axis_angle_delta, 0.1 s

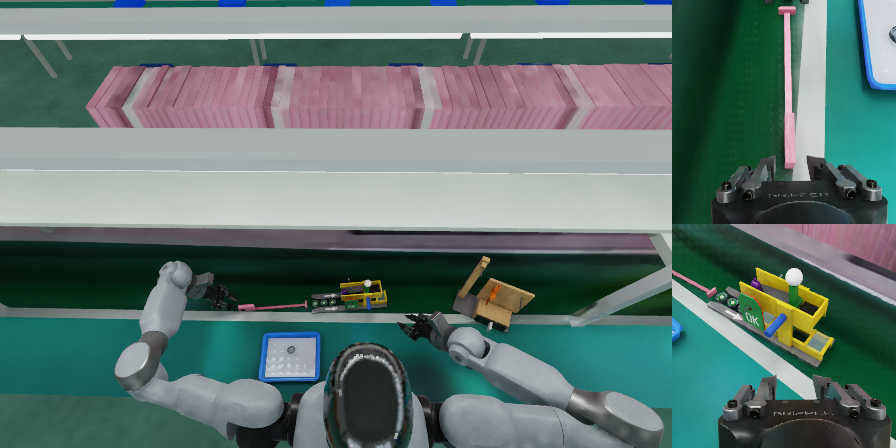R 345 -169 186, 51 44 -74, 65 -76 0, 38. L 439 469 67, 5 -47 -88, -99 -11 1, 33. Camera -81 37 1383, 57 3 -82, 2 -100 -2

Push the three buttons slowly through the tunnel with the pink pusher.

right position: 0.0 0.0 0.0; gripper: 3.8
left position: 0.1 -0.2 -0.1; rotation: -0.37 -0.19 -0.91 0.1
